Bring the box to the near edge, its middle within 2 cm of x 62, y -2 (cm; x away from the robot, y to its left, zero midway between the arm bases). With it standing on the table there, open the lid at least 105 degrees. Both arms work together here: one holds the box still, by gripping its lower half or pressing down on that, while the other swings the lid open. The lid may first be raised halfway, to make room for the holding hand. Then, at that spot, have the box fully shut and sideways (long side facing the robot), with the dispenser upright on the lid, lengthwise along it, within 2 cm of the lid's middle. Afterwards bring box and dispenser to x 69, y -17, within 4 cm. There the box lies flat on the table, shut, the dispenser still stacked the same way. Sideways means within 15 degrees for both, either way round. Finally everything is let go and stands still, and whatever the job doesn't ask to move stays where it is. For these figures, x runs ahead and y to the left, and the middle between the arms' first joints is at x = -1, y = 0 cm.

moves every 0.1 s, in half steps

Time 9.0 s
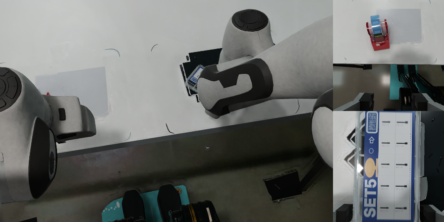C560 R540727382500600500558500582079e566598300 L443685332496598520598500519041e458562236

hold
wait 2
R500498500500502500494
R500498500500502502494
R500498500500500502489
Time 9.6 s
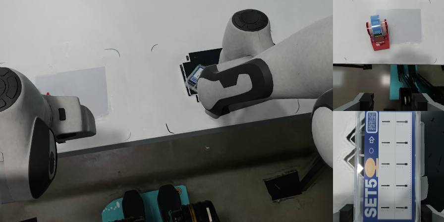C560 R540727382501600500558500582072e566597300 L443685332496598520598500519041e458562236

R500498500500500502494
R500498500500500502494
R500498500500500502494
R500498500500500502504
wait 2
R500490500
R500482500
R494468499500506502500
R490456497500512500500
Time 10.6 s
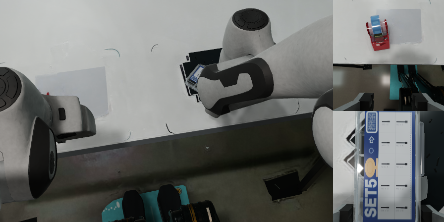C560 R540726383500600500559500581072e566597300 L443685332496598520598500519041e458562236

R479456495500526500500
R469460491500538500500
R458472486500546502500
R452482485500550500500
